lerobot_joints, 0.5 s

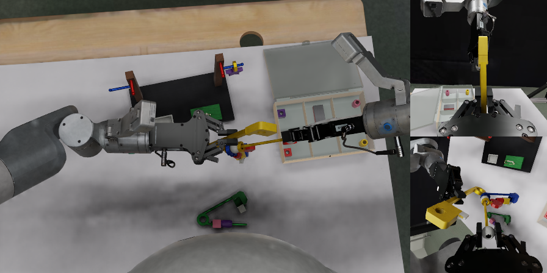R joints 58 80 -81 -114 117 49 8, 304 -152 237, 4 77 -64, 27 -62 -74, 18. L joints -58 39 109 -82 -74 -40 -46, 310 -48 227, -11 -99 9, -99 12 8, 8. Camera 133 11 1190, 19 -2 -98, -8 -100 0
{"right_j1.pos": 57.7, "right_j2.pos": 79.7, "right_j3.pos": -80.5, "right_j4.pos": -113.9, "right_j5.pos": 116.6, "right_j6.pos": 49.2, "right_j7.pos": 8.4, "right_grip.pos": 27, "left_j1.pos": -57.8, "left_j2.pos": 38.9, "left_j3.pos": 109.0, "left_j4.pos": -82.3, "left_j5.pos": -73.6, "left_j6.pos": -39.8, "left_j7.pos": -46.0, "left_grip.pos": 11}

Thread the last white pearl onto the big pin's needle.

{"right_j1.pos": 56.8, "right_j2.pos": 77.2, "right_j3.pos": -81.3, "right_j4.pos": -113.7, "right_j5.pos": 116.9, "right_j6.pos": 47.1, "right_j7.pos": 6.4, "right_grip.pos": 0, "left_j1.pos": -57.8, "left_j2.pos": 38.9, "left_j3.pos": 109.0, "left_j4.pos": -82.3, "left_j5.pos": -73.6, "left_j6.pos": -39.9, "left_j7.pos": -46.0, "left_grip.pos": 0}
